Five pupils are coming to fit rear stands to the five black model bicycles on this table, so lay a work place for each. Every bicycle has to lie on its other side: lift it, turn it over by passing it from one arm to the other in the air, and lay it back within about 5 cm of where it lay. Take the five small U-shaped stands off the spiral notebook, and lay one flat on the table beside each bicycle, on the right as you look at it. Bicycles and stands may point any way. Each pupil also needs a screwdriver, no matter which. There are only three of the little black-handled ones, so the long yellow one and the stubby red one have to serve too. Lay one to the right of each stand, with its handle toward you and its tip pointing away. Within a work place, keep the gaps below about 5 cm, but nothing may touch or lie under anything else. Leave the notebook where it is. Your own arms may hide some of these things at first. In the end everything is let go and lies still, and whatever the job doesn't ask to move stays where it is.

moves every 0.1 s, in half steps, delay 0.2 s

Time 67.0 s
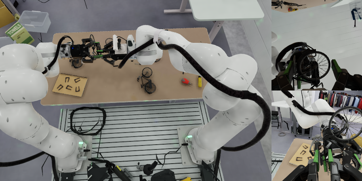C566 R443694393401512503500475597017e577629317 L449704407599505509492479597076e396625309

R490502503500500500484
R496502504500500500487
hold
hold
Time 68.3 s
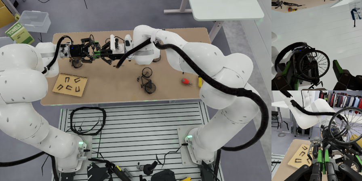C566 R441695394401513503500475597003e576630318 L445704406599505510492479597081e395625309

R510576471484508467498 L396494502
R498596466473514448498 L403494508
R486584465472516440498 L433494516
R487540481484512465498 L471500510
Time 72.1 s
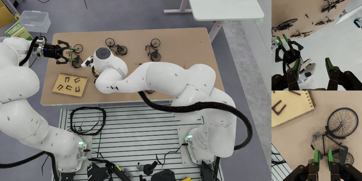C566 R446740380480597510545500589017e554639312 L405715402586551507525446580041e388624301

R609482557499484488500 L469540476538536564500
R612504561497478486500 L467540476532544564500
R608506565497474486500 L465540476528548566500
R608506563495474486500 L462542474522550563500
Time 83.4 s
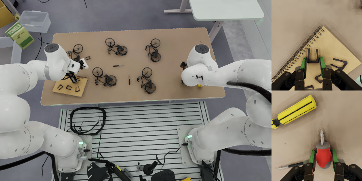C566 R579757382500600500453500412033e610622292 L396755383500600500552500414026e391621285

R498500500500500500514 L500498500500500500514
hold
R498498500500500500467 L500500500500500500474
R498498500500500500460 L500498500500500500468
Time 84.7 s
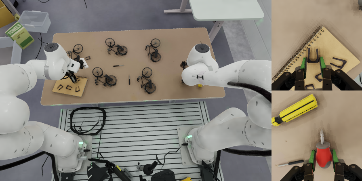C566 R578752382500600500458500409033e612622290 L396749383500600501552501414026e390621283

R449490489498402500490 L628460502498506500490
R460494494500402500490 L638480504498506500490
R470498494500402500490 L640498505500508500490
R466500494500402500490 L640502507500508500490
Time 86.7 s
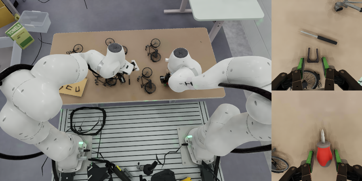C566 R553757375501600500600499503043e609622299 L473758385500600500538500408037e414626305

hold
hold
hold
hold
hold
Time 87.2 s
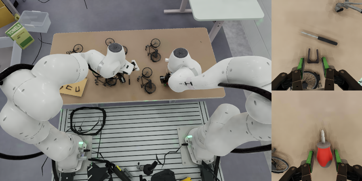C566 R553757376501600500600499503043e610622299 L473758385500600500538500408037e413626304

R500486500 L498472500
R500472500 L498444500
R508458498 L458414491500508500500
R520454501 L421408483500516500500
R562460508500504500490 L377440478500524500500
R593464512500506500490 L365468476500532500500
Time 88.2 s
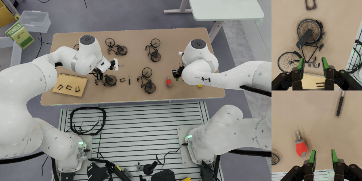C566 R576744380500600500600500494034e625625285 L436739380500600500504500400037e394621281

R615490515500510500500 L357498477500542500500
R605496514502508498500 L357498477500538500500
R568512508 L363504476502528500500
R538524504 L369508476502520500500
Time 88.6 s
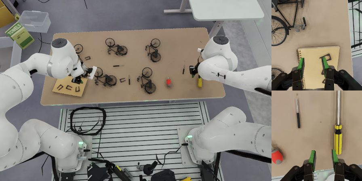C566 R600742383500600500599500485034e628627279 L407739375500600500471500404037e384622269

R508520502 L409522484500512500500
R504508502 L448532493
R500496500 L486524499
R502496498 L496508502
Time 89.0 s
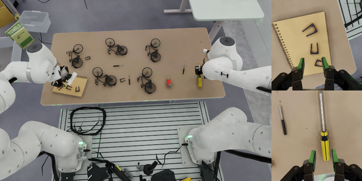C566 R605745384500600500599500485034e627626279 L387742371501600499462500407037e381624263

R502498496 L498496500
R502498498
hold
hold
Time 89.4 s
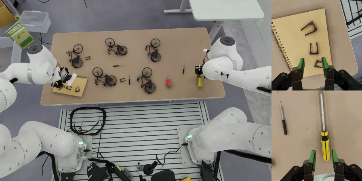C566 R605745384500600500599500485034e627626279 L386743371501600500462500407037e381623264

hold
hold
hold
hold
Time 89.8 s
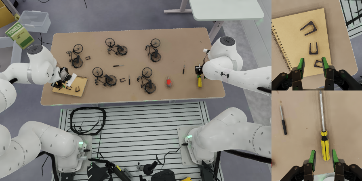C566 R605745383500600500599500485034e626626280 L386744371501600500463500407037e381623266

R502520498500498500500 L494518500500498500500
R506542498 L488536499500494500500
R504554502 L490552503
R502550506 L498554506
R498534504 L502538504
R498524502 L502526504
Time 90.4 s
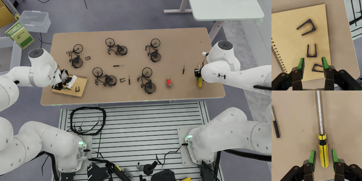C566 R606754383501600500599499486034e624625284 L384752371500600499465500406037e382622269

R498514502 L500512504
R498510504 L502512502
R498504504500498502467 L502506502500500500463
R498500504500498502467 L502502502502500500463
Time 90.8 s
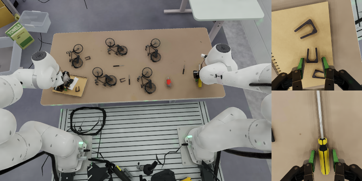C566 R606757383501600500599499486032e622624288 L384756371500600500465500406036e383622273

R500498502500500502470 L502502502500500500466
R498500502500500500480 L500498498500500500474
R498500500498500500480 L500500498500500500474
R498500502500500500480 L500498500500500500474
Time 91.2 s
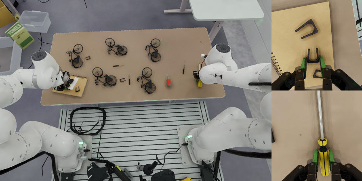C566 R606757383500600500599500486020e622624288 L384755371500600500465500406026e383622273

hold
hold
hold
hold
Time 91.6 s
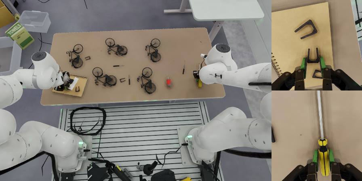C566 R606757383500600500599500486020e622624288 L384755371500600500465500406026e383622272

R496478504 L500474502
R494454508 L502446502
R466444538498498500490 L531424522
R442454567498496500490 L560424542500498500490
R416478595498492498490 L598454568498496500490
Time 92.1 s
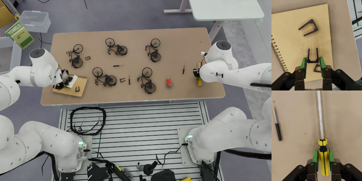C566 R603750387500600501599501486020e620624290 L386745373500600501465501406026e383622271

R414490601498488498490 L609478579498494500490
R418494603498486500490 L611500585498494500490
R418496603498486502490 L609500587498494500490
R416504601498488502490 L609500585498492500490
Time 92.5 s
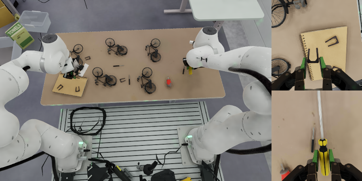C566 R585747407501600501600499495020e605624305 L408739388500600501468500405026e388621280

R418508599498490500490 L609500583500492500490
R433516582498494500490 L609500583500492498490
R444518567498496502490 L607500583498490498490
R472526538 L607500585498490500490
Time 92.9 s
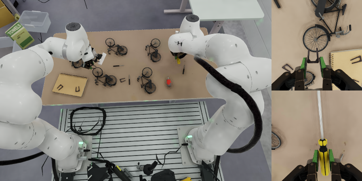C566 R567749427501600500600499502020e584629321 L431739405500600501473501404026e401623299

R487530521 L611500585498490500490
R496528506 L613500585498492500490
R498524504 L609500585498492500490
R500514500500498500514 L609502585500492500490
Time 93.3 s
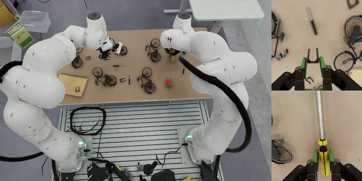C566 R563755433500600500600500503020e575634328 L454739423500600500480500402026e414631316

R502508500500498500509 L611502585500494500490
R502502500500500500509 L607516585
L607528583498496500490
L582552563
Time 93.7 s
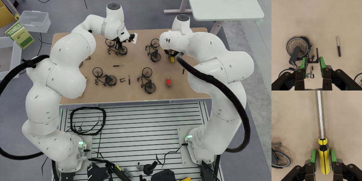C566 R563757433501600500600499504029e574635329 L477740440500600501485501401026e427647331

L555560543
L523554521
L509544509
L502530500
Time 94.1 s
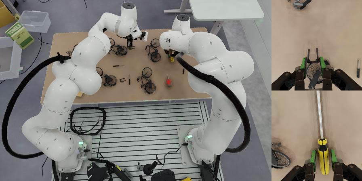C566 R563757433501600500600499504029e574635329 L489752449500600500486500401026e434665342

L502526500
L502516500500498500514
L504510502500498500510
L504504502500500500510
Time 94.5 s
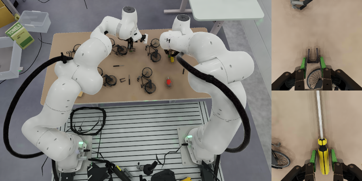C566 R563757433501600500600499504029e574635329 L489758449500600500487500401026e435668344

hold
hold
hold
hold
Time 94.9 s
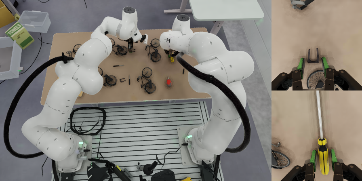C566 R563757433501600500600499504029e575635328 L490758450500600500487500401036e434667343

R500484500 L496478496
R500472500 L491452489
R505454486 L457442457500498500512
R507470486 L456470459500498500512
R509468481500502500500 L439482442500498500510
R532472440500520500490 L424486429502496500500
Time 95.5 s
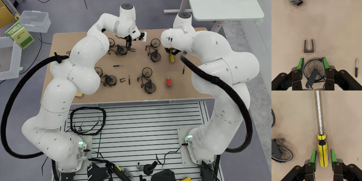C566 R564749431500600500600500503029e581631323 L483749443500600499488499401047e430654336

R553462395500536500490 L396478403502494500500
R564470368500538500492 L388480395502492498500
R562482378502538500500 L396490401500490500500
R543506418500524498500 L400496406502488500500
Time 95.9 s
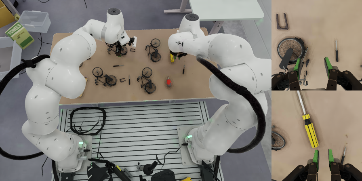C566 R573743414500600500598500482019e594625313 L465744427500600499493499400049e421638323

R527520452500508500500 L398490404502488500500
R509518487 L396488399502488500500
R500508498 L396490401502488500500
L398492404502488500500
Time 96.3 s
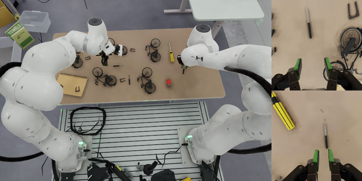C566 R579745401500600500596500471019e610622302 L443743407500600499502499400049e407626305

L398492404502490500500
L398490404502492500500
L398492404502492500500
L400496406
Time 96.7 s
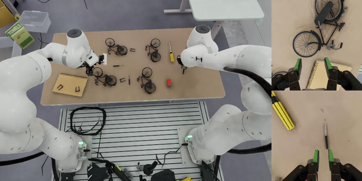C566 R579745402500600500596500471019e609622302 L422740387500600500510500400049e392621284

L403500410500496500500
L436516436
L464528462
L491524487
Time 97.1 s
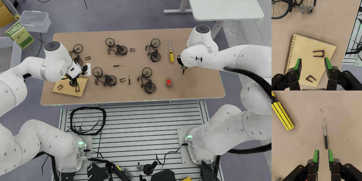C566 R579745402500600500596500471019e609622302 L402740370500600500514500401049e383623265

L496508498
hold
hold
hold
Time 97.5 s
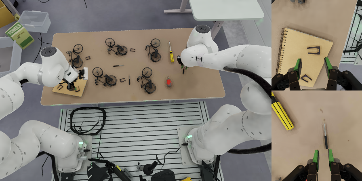C566 R579745402500600500596500471019e609622302 L401743369500600500513500401049e382624262

hold
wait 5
R508518498500498500500 L500522500
R514536495 L500542500
R510552497 L500556502
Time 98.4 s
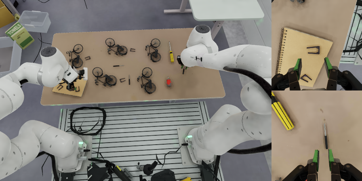C566 R580747401500600499596500472019e607622304 L401745368500600500513500401049e382623265

R500552500 L502550504
R498538502 L502532504
R498524502 L502522502
R500512500 L500514502
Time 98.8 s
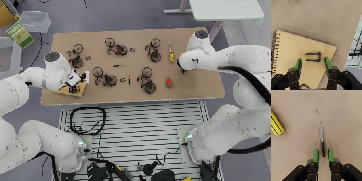C566 R581756401501600499596499472019e604623307 L401754368500600500513500401049e384622269

R500510500 L500512502
R500506500502498500481 L502506502500498500460
R498500500502498500481 L502500502500498500460
R500500498500500500484 L502498502500500500460
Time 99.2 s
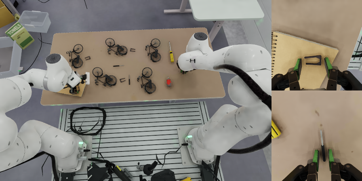C566 R581758401500600500596500473011e601623309 L401756368500600500514500401042e385621272

R500500498500500500495 L502500500500500500463
R500500498500500500495 L502500500500500500464
R500500498500500500495 L502500500500500500464
hold
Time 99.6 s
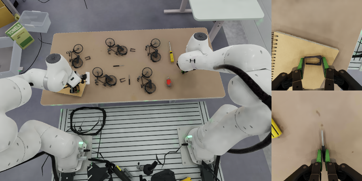C566 R581758401500600500596500473006e602623308 L401756368500600500514500401036e385621272

hold
R500474498
R500450500
R483410509500498500495
R469392518
R428412538500494498495
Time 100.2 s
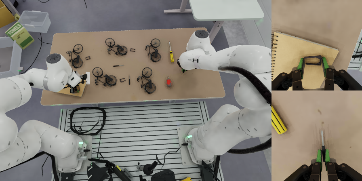C566 R580748402499600500596501474006e605622305 L401756368500600500514500401036e385621272

R405444552498492498495
R384486565498488498495
R384498569498486498495
R388498567500486500495
